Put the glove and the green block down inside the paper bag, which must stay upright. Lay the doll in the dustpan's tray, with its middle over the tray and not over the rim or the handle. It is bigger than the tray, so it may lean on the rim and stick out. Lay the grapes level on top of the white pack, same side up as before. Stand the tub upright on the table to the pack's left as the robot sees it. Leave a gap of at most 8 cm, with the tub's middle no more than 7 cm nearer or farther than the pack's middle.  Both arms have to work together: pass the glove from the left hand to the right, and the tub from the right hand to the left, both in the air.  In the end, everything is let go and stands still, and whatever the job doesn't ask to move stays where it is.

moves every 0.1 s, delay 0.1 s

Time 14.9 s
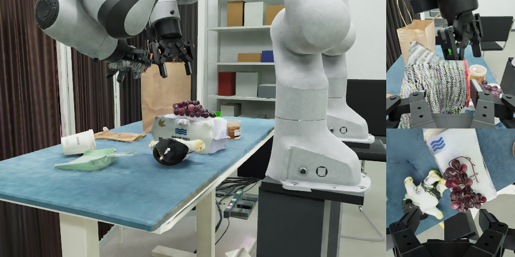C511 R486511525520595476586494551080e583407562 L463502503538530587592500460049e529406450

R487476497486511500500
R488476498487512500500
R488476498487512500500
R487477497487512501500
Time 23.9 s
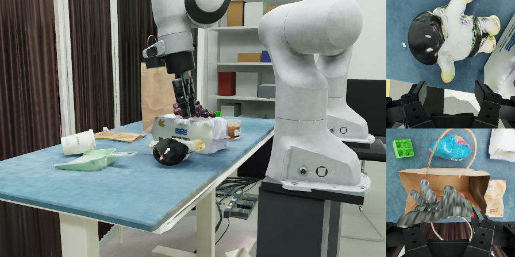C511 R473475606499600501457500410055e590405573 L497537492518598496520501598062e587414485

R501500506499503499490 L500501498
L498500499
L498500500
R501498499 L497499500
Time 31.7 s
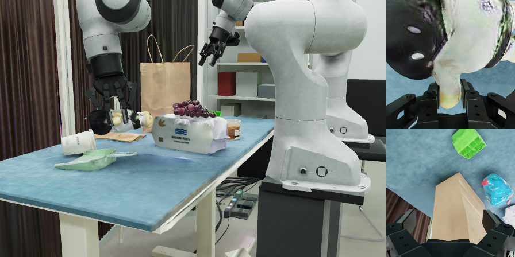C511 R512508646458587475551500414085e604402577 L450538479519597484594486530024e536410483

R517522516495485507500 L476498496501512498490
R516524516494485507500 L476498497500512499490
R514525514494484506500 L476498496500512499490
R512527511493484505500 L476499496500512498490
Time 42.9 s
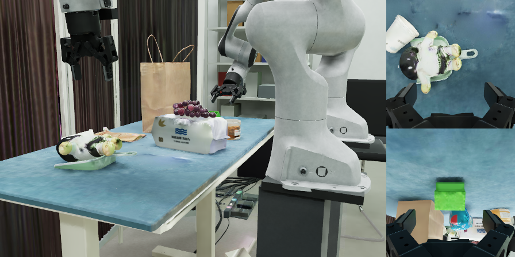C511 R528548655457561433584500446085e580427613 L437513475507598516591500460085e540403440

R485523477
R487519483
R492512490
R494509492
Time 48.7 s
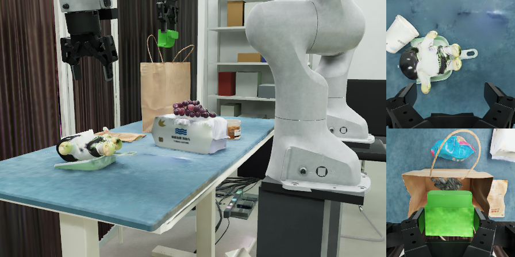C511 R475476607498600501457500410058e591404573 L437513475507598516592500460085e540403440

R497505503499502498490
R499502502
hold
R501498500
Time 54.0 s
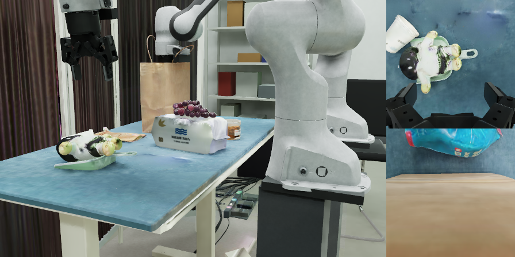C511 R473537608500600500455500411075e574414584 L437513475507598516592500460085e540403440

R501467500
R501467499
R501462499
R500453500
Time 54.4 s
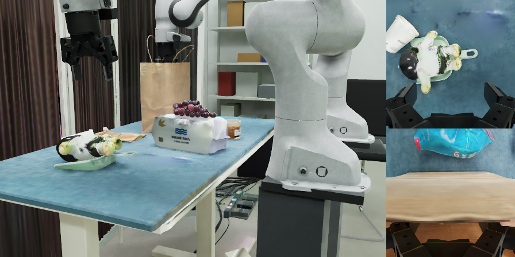C511 R474524608500600501455500411075e579411580 L437513475507598516592500460085e540403440

R502448502500499500500
R504452505500497500500
R509469515500492501500
R512480522501487502500
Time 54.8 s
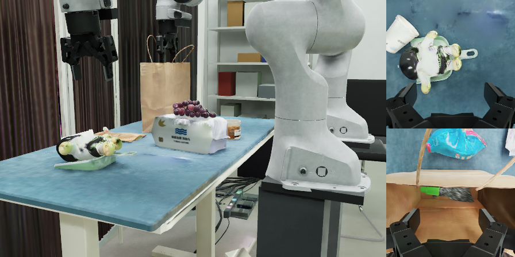C511 R475504610499600501459501409075e586407576 L437513475507598516592500460085e540403440

R516488525501486503500
R517488523501486504500
R521488521500486505500
R523491520500486505500
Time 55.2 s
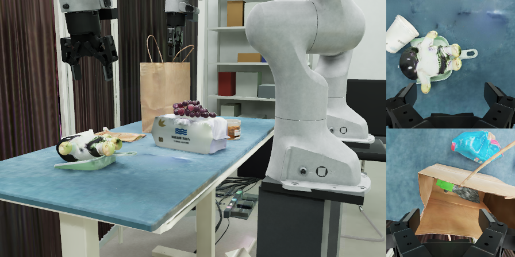C511 R481497620493600502480500402075e593404574 L437513475507598516592500460085e540403440

R527497516501486504500
R528501512501486504500
R530507505500487505500
R531510503499487506500
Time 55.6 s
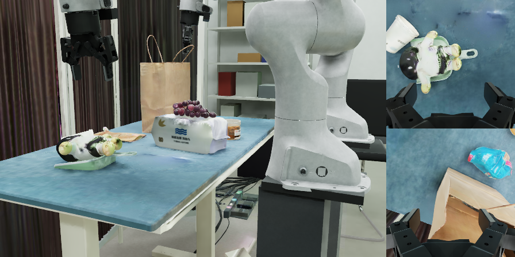C511 R492496626487599500501501400075e601402569 L437513475507598516592500460085e540403440

R530515497499487505510
R528516494499488505510
R525518490499488506506
R524519488499488506500
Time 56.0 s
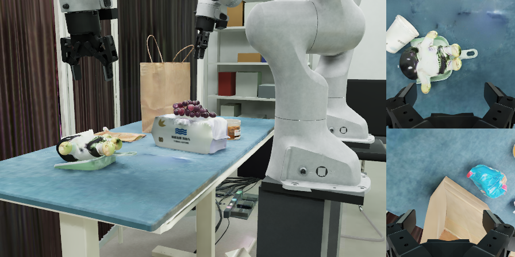C511 R504502625479598496520500402085e609401563 L437513475507598516592500460085e540403440

R522520486499488506500
R521520486498489506500
R519521485498489506500
R519521484498489505500
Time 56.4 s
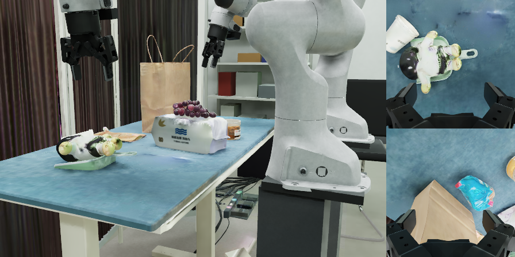C511 R514510619472595489537500407085e616401560 L437513475507598516592500460085e540403440

R517521482498490506500e514501504
R517521482497490506500e513501505
R516522481496490506500
R515522482496490506500
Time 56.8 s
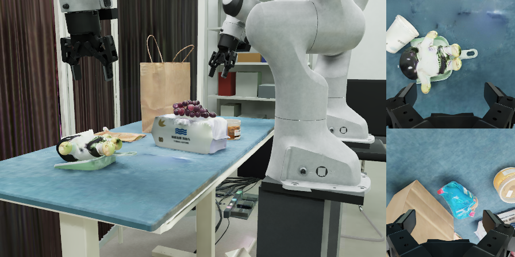C511 R522519612467592480551500414085e621401561 L437513475507598516592500460085e540403440

R513521481497490506500
R514522481496490506500
R512522480496491506500
R511522481495491506500
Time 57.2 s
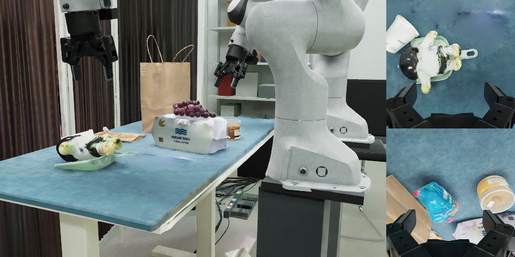C511 R528528603463588470563500423085e622401563 L437513475507598516592500460085e540403440

R510523479495491505500
R509523479495492505500
R509523479495492505500
R509522478494492505500
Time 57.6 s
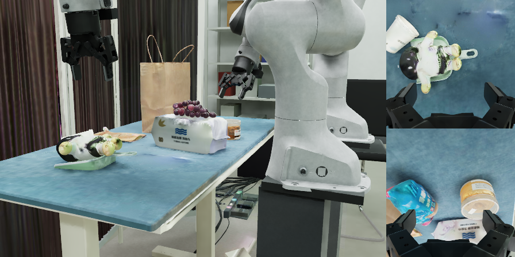C511 R533538594461582459573500432085e618401568 L437513475507598516592500460085e540403440

R504512488496496503500
R502511491497496503500
R501511487497495504500
R503516485495495503500
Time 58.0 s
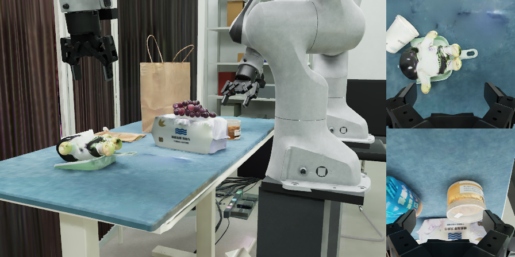C511 R535544587460577451578501438085e612401571 L437513475507598516592500460085e540403440

R502510493498498501500
R498504495498498502500
R499504493498498502500
R501508492497498501500
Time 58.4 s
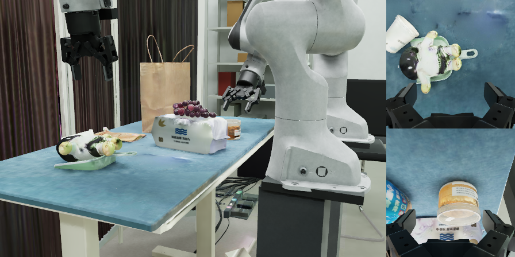C511 R536548583460574446581501441085e606402573 L437513475507598516592500460085e540403440

R501507495499498501500
R499504495499498501500
R500504494498498501500
R501506494498498501500
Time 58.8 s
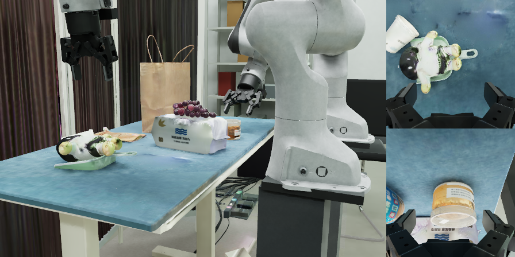C511 R537550581460572444582501443085e602402574 L437513475507598516592500460085e540403440

R500506496498498501500
R498502498
R498500500
hold
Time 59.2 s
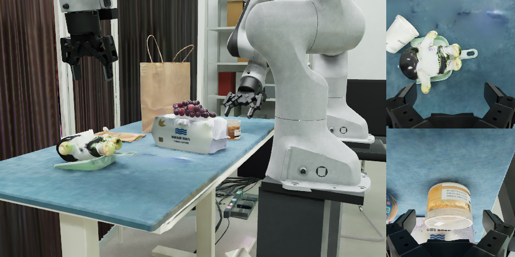C511 R537552579461571441583500444085e599403575 L437513475507598516592500460085e540403440

hold
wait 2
R495508493
R490516486
R487522482
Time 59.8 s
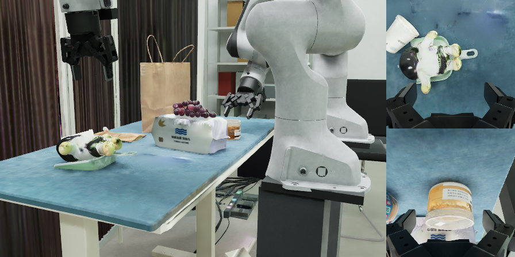C511 R536553578460570441583500444085e596404576 L437513475507598516592500460085e540403440

R488519486
R492511492
R495509493
R495509493
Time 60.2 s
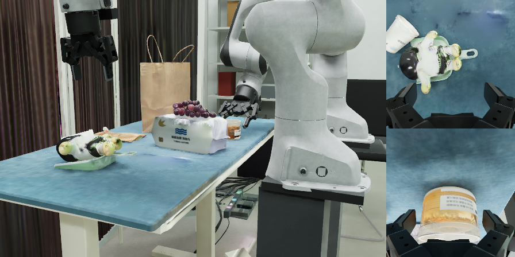C511 R532560572461570441583500445085e586407576 L437513475507598516592500460085e540403440

R494509493
R495507495
R497505496
R497506496
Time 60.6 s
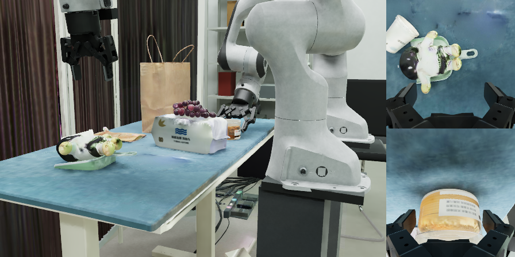C511 R531563570461571441583500445085e581408576 L437513475507598516592500460085e540403440

R496506495
R496506496
R498503498501500500460
R499502499501501500460
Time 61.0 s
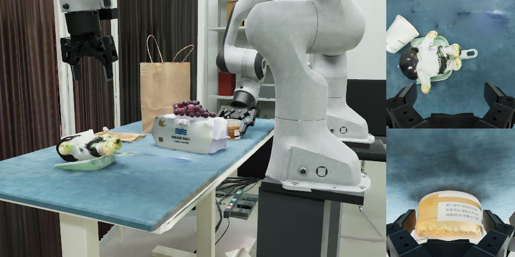C511 R530565568461571441583500445083e579410576 L437513475507598516592500460085e540403440

R500501499500501500460
R500501499500500500460
R500501499500499500460
hold
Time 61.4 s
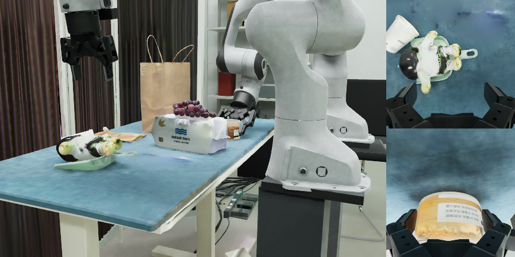C511 R529565568460571442583500444080e579410576 L437513475507598516592500460085e540403440

hold
hold
R500487499 L510495507504500499500
R499474499 L520490515507500498500
R492463499 L523489515508500497500
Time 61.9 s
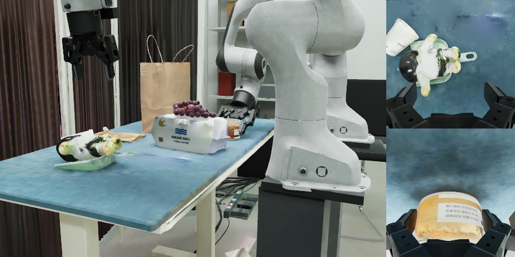C511 R529563568461571441583500445080e581409575 L440512478508598520591501459085e541404438

R487463497500499500490 L518492509505500498500
R485468495500497499490 L516494511504500498500
R491482498 L510495509
R489481496500499500490 L511495506503500498500
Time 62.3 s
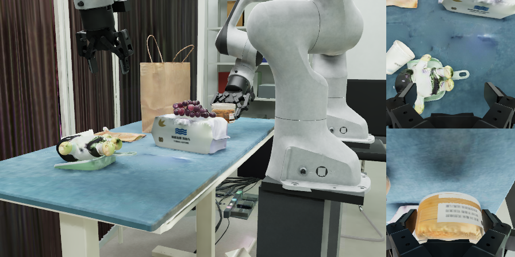C511 R524549567462571440585500447080e596403571 L447508483511595528591501459085e545405427

R487478491500498500490 L513494507504500498500
R481468488 L518492513505500498500
R481469486500498500490 L518492513506499498500
R484476485 L520492513506500497500
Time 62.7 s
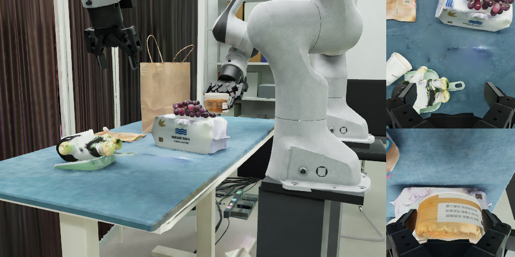C511 R518539562464571439586501449080e603401569 L453506487514593533591501460085e548407422

R485482487500498500490 L516493511505500498500
R484480485 L517493512505500498500
R484479483500498500490 L521492515506500498500e508510478
R488484487 L516494511505500498500e506509482
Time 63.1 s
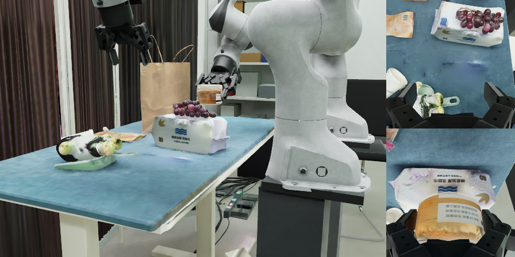C511 R511531556465571438588500452080e607401567 L460503492517590541591501459085e551409416

R488485487 L516493510505499498500
R487485485500499500490 L518493514506499497500
R481479477 L526491521507500497500
R480480476500498500490 L525492519507500497500
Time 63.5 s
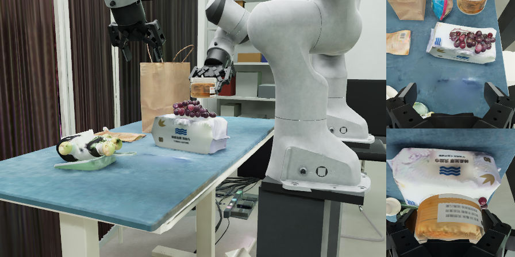C511 R505525548467570437589500454080e608401565 L468500498521585548591500460085e553413410

R483484479501498500490 L524493519508500497500
R483485478500498500490 L524494519508500497500
R483487478 L521496518507499497500
R486490482500499500490 L518497517506499498500
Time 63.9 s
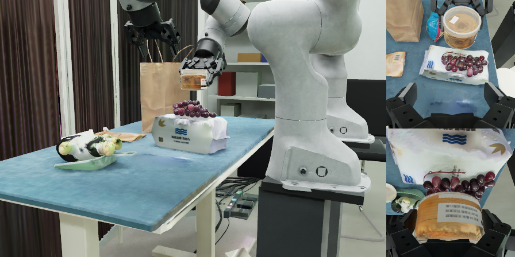C511 R498519538469571436590500457080e607401563 L478498506525578557591500459085e556416404

R489491487 L514498514505500499500e498510488
R493494493 L508499508e498508491
R495495495500500500490 L505500506502500499500
R495496494 L504502506502500499500
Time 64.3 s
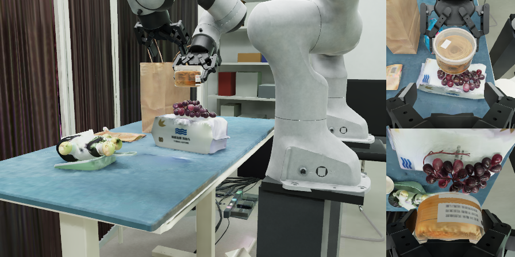C511 R494516532470571436591500458080e606401563 L483497511527574562591501459085e556419400

R493494492500499500490 L506503508
R494495493 L505502507502500499500
R495496496 L505501505503499499500
R496496497 L504500505
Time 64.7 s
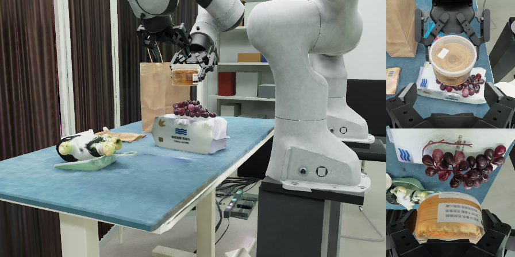C511 R492515529471571435591500459080e604401562 L485498514528572563591500460085e555420400

R495495496 L505501505502500500500
R496496496501500500490 L504501505
R497497498 L502500504
R498498500
